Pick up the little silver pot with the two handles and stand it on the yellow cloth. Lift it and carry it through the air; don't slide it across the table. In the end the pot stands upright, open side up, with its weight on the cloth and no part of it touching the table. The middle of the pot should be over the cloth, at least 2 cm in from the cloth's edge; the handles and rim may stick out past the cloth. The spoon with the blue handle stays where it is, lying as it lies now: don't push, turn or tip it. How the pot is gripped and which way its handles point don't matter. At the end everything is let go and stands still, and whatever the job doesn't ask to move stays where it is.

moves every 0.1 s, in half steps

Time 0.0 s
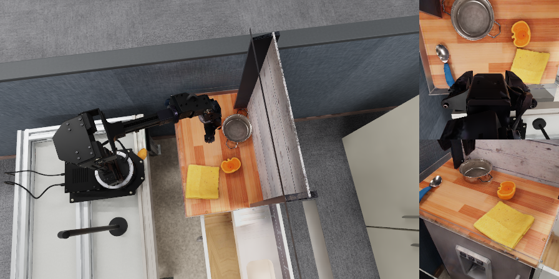C575 R502691308506600495487506599053

R509506515496486500483
R520508533496472500483
R533532557491458500490
R544548582491450496500
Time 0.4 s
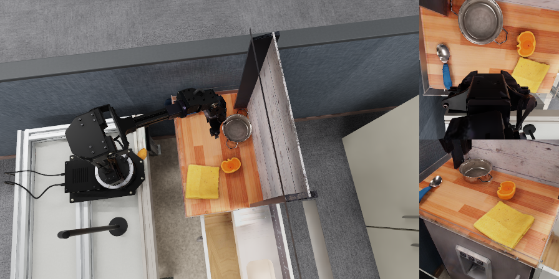C575 R506695313505599491470511595037

R542572585490446498500
R539584577490444498500
R530580555490448498500
R521572540490450498500
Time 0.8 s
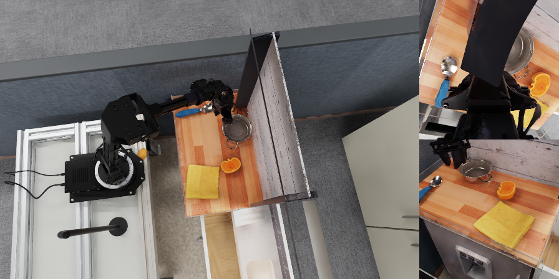C575 R513711324510599487439517578037

R512548523490456498500
R505532513492462498500
R502512510496478498500
R500502509501490498500
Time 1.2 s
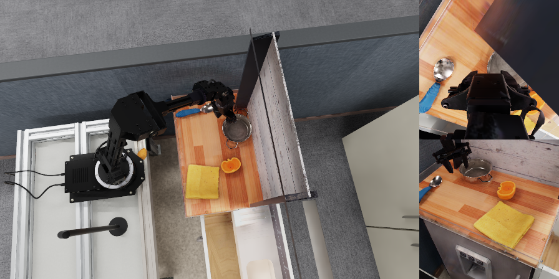C575 R515716325514598485426520565037

R499498511501494498500
R499498511
R499498511
R499498511
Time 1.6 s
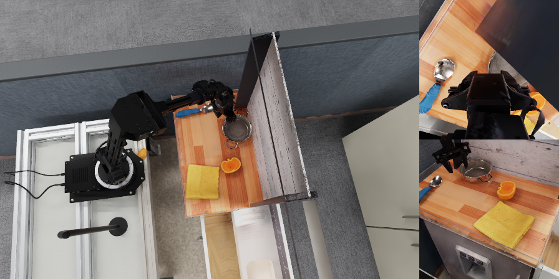C575 R515716326514598485426520564037

R498500508
R500498504
hold
hold
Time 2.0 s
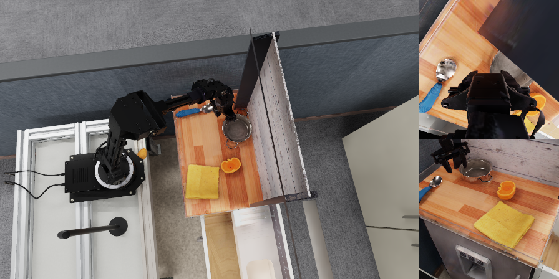C575 R514716326514598486425520563037

hold
R507506494
R513512491501502498500
R514522489
R509528489
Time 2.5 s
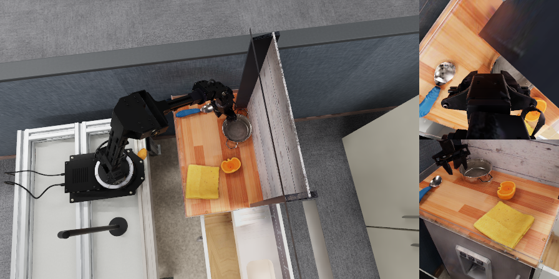C575 R515719327516598486424521561037

R509526489
R509522489
R507516490
R506510492
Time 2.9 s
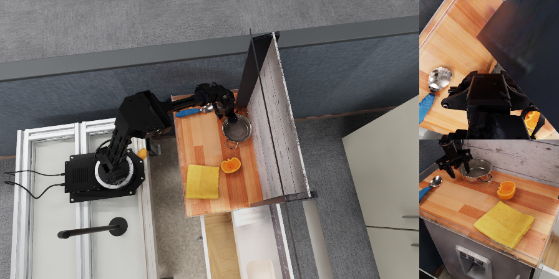C575 R516722326516598487424521561037

R506504492
R503502493
R503500493
R503500493
R505500494
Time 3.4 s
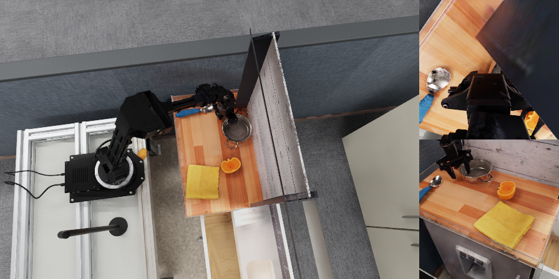C575 R517723326516598487424521562037

R502500495
hold
hold
hold
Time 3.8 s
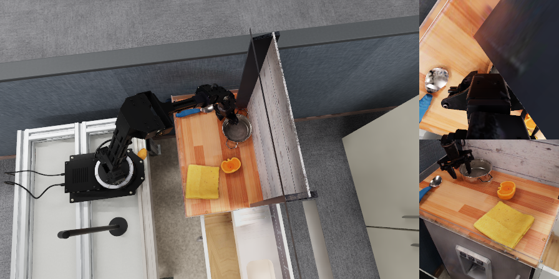C575 R517723326516598486424521562037

R501500498500502500463
R500500500500500500463
R500502500500500500477
R500500500500500500494
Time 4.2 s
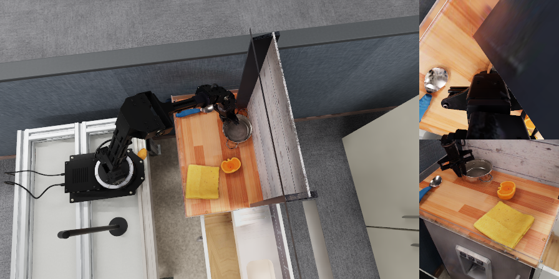C575 R517723325516598486424521562007

R500500500500500500494
R500500500500500500494
R497484501
R497468503501500498494
R483448484
R473434463
R459444440502504496494
R452462421502508496494
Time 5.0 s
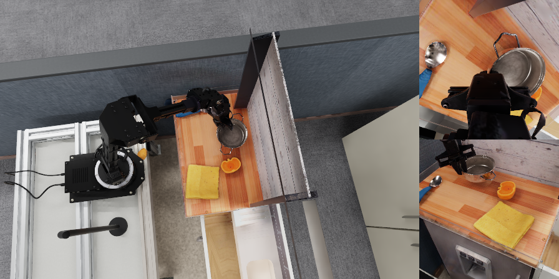C575 R510715316515598485426521563007

R448478412503510499494
R452482412502508496494
R449490413502510496495
R449494413502510496495
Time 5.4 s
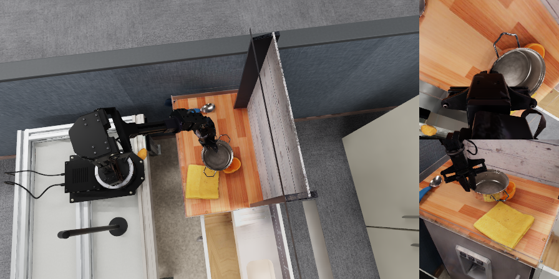C575 R499714299514598485430520568007

R452498417502510496495
R459500422500512496495
R466504439499512497495
R474506451499510497495
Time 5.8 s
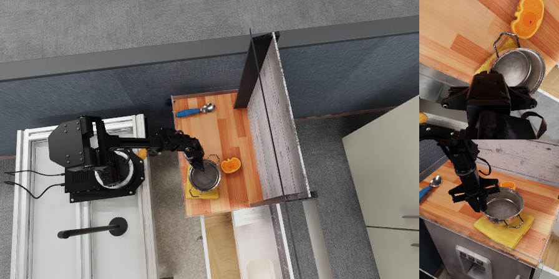C575 R491716285513598484436521574007

R485512471
R493514486500504500494
R499508497
hold
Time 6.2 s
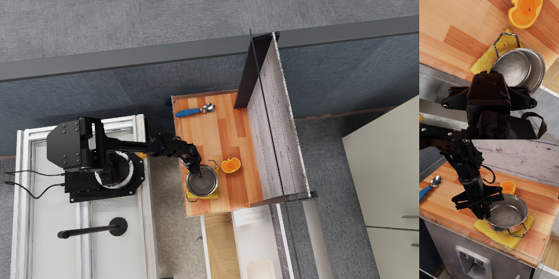C575 R490717283513598483437521575007

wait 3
R500504500
R500510500
R498516499
R498518499
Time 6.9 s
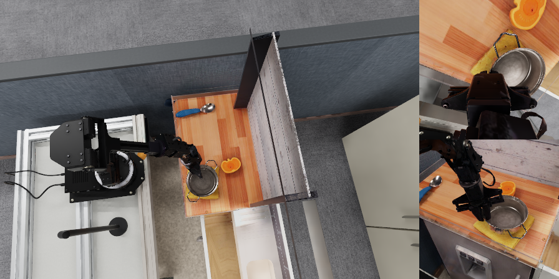C575 R490719283514598484436521574007

R500514500
R500510500
hold
hold
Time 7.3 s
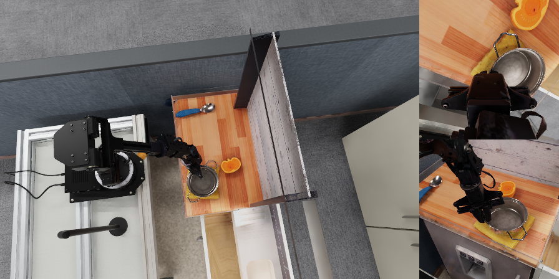C575 R490720283514598483437522574007

hold
hold
R498502499500500500530
R498502499500500500530
R498500499500500500523
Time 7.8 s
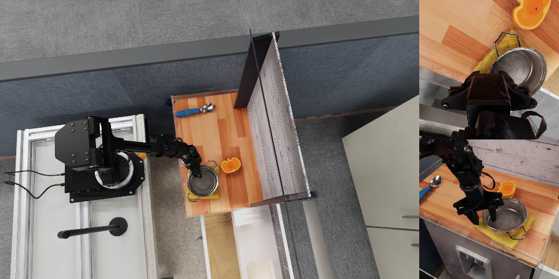C575 R490721283514598483436521574033

R500498500500500500505
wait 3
R502484505501498498500
R503468512502496496500
R500444515
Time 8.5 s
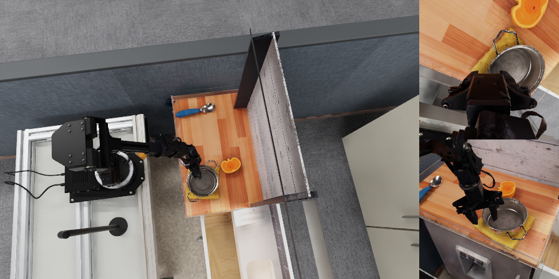C575 R489719282513598483437521574035

R493426515
R499414517502498495500
R501414516502498495500
R503434512504498495500
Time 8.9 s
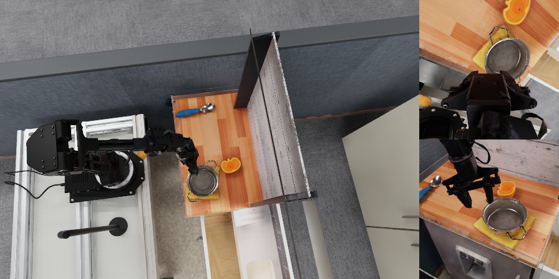C575 R488704284513597482437522575035

R501454512504496495500
R502476510
R502488510
R500492509
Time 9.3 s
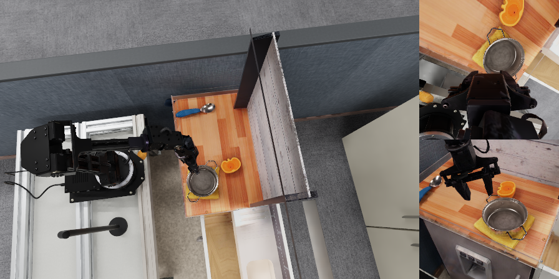C575 R488701284514597482438523575035

R500492509
R502494510
R502494510
R502496505
hold
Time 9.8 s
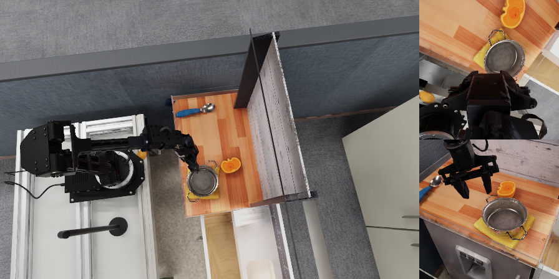C575 R488700285515597483437522574035

hold
hold
hold
hold
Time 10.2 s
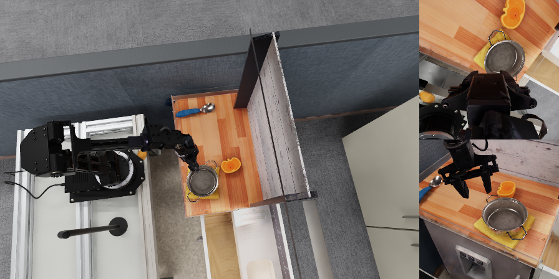C575 R488700285515598484437522574035

hold
hold
hold
hold
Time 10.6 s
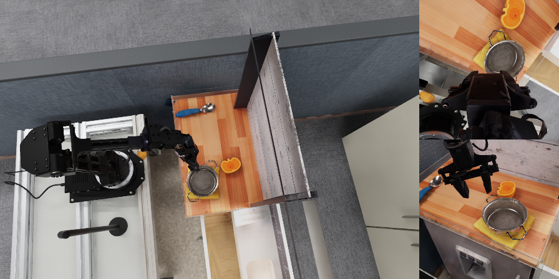C575 R488700285515598484437522574035

hold
hold
hold
hold
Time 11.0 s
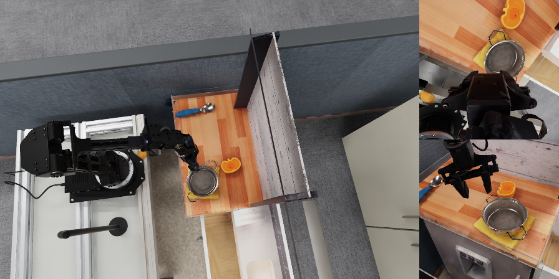C575 R488700285515598484437522574035

done
